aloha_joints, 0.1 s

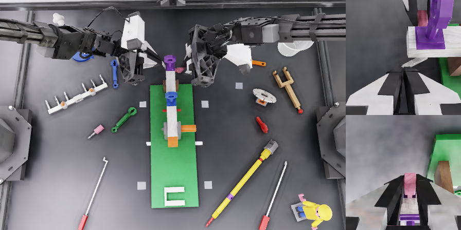R joints -32 20 20 32 28 122, 196 -29 50, -1 49 -87, -100 -2 0, 11. L joints 39 22 33 -109 33 137, 218 40 43, 0 -81 -59, -100 -2 1, 0. Camera -156 -7 800, 29 1 -96, -1 -100 -1
[0.683, 0.392, 0.569, -1.895, 0.574, 2.383, 0.00, -0.550, 0.356, 0.353, 0.552, 0.495, 2.134, 0.17]

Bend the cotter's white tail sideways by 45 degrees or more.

[0.704, 0.362, 0.581, -1.886, 0.583, 2.370, 0.00, -0.550, 0.356, 0.353, 0.552, 0.495, 2.134, 0.00]
